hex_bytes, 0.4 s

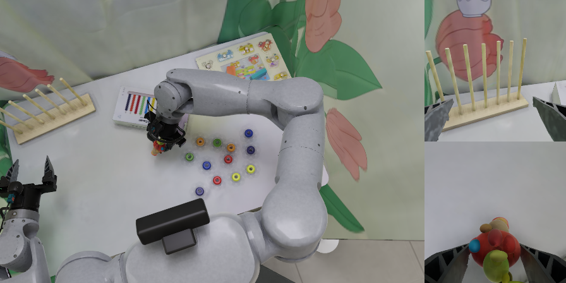R -159 1084 273, -29 89 -35, -77 0 64, 42. L -488 977 199, -13 31 94, 99 0 14, 78. Camera 1195, 0 97 25, 100 0 0

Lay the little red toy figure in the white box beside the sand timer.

4D07AF6EA544ABEC05FFF800800800800800800000
